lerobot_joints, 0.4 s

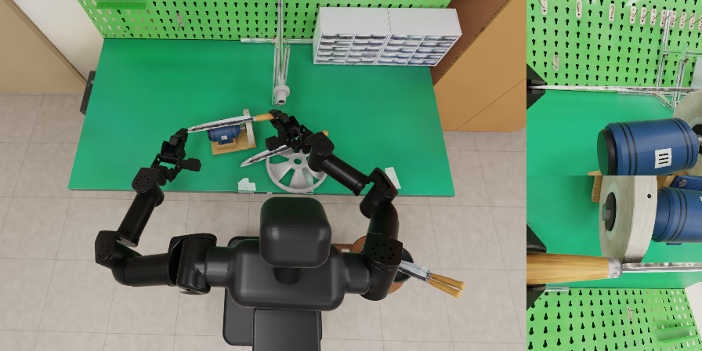R joints -50 -23 72 -80 22 17 13, 641 42 186, 72 57 -39, 42 8 90, 30. L joints 12 62 -8 -98 -25 -2 0, 544 412 198, 94 -23 -24, -26 -4 -96, 3. Camera -11 52 1283, 32 2 -95, 4 -100 -1
{"right_j1.pos": -50.0, "right_j2.pos": -23.2, "right_j3.pos": 72.0, "right_j4.pos": -79.9, "right_j5.pos": 22.3, "right_j6.pos": 17.0, "right_j7.pos": 13.2, "right_grip.pos": 28, "left_j1.pos": 12.3, "left_j2.pos": 61.7, "left_j3.pos": -7.7, "left_j4.pos": -97.5, "left_j5.pos": -25.4, "left_j6.pos": -2.1, "left_j7.pos": 0.0, "left_grip.pos": 2}

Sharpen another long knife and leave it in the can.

{"right_j1.pos": -44.4, "right_j2.pos": -38.3, "right_j3.pos": 71.4, "right_j4.pos": -105.5, "right_j5.pos": 31.5, "right_j6.pos": 27.9, "right_j7.pos": 8.1, "right_grip.pos": 0, "left_j1.pos": 24.1, "left_j2.pos": 59.7, "left_j3.pos": -2.2, "left_j4.pos": -109.7, "left_j5.pos": -32.4, "left_j6.pos": 3.2, "left_j7.pos": 13.1, "left_grip.pos": 0}
